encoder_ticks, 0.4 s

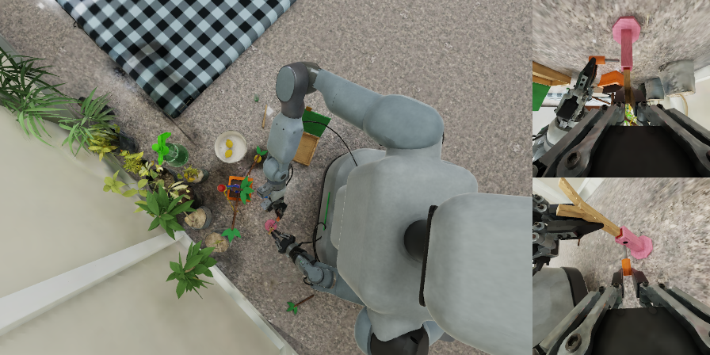R joints -9 60 -91 84 88 -12 -11, 219 64 80, -18 68 -71, 68 -43 -59, 15. L joints 110 -87 -33 -109 -165 -6 -26, 247 122 134, 66 -39 -64, 50 87 -1, 10. Camera 286 -44 1251, 2 -6 -100, -99 -15 -1
1945,2732,1012,3007,3045,1916,1922,15,3301,1059,1676,806,171,1976,1749,10

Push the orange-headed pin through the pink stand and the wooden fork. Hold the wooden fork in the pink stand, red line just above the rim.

1946,2746,1018,2996,3052,1910,1922,0,3302,1059,1677,806,171,1976,1750,0
